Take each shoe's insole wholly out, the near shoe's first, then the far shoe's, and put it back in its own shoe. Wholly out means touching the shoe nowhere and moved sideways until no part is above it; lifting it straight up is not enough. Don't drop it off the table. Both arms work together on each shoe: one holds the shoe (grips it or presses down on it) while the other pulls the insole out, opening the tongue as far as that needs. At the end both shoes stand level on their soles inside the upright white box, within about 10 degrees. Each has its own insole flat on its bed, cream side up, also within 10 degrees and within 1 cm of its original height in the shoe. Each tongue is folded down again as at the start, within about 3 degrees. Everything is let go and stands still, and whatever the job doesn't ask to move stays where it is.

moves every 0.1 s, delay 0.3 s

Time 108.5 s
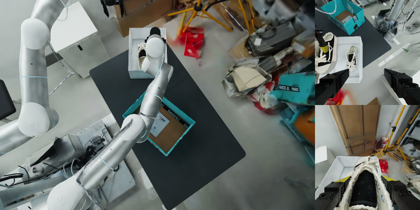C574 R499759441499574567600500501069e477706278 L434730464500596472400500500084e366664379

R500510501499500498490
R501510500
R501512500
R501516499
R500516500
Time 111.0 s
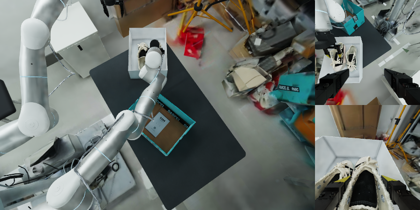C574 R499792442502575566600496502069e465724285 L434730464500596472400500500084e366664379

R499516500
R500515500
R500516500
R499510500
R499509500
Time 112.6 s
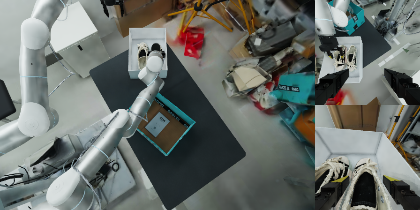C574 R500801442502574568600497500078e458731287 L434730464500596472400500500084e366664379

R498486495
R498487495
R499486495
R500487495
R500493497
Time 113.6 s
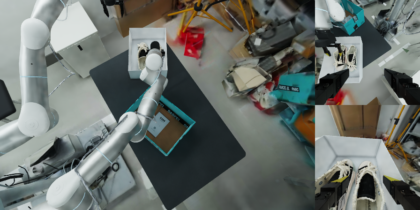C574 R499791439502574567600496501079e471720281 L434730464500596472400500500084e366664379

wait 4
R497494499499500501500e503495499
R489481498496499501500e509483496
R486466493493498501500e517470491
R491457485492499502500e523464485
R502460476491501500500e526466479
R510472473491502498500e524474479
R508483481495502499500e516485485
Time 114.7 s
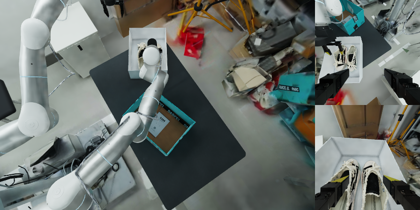C574 R493781436499581559600499503079e476713279 L434730464500596472400500500084e366664379

R503493492e507494493
R499501496
R498502499
hold
hold
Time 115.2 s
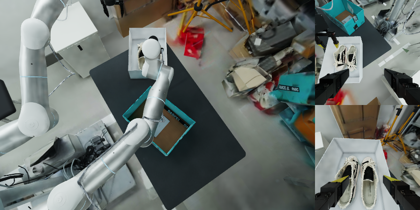C574 R496773428502585552600498500079e483704272 L434730464500596472400500500084e366664379

R498498499499500500500e500499500
R493494494496499501500e501496499
R488488489492499502500e502493498
R487481484490499502500e503490496
R488474481490500502500e504489495
R493472478490501501500e505489494
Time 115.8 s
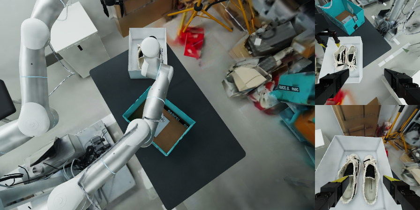C574 R494773425501589545600498501079e484702272 L434730464500596472400500500084e366664379

R497474477490502501500e505491494
R499477481493502501500e504493495
R499482489497501501500e503495496
R500492496e501498498
R501501498
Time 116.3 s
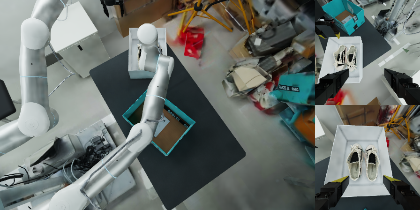C574 R491762413500596527600500499079e485698269 L434730464500596472400500500084e366664379

hold
hold
hold
hold
hold
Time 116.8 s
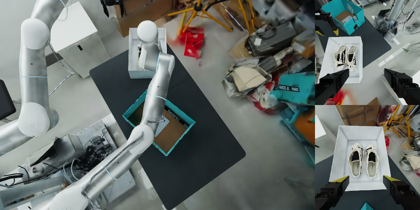C574 R491760412500596526600500499079e486697268 L434730464500596472400500500084e366664379

hold
hold
hold
hold
hold
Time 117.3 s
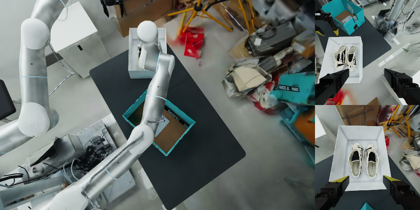C574 R491760412500597526600500499079e486697268 L434730464500596472400500500084e366664379

hold
hold
hold
hold
hold
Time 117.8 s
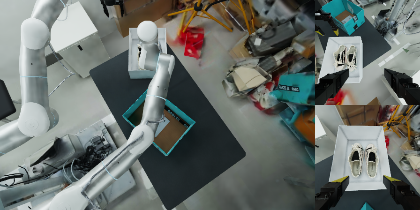C574 R491760412500597526600500499079e486697268 L434730464500596472400500500084e366664379

done
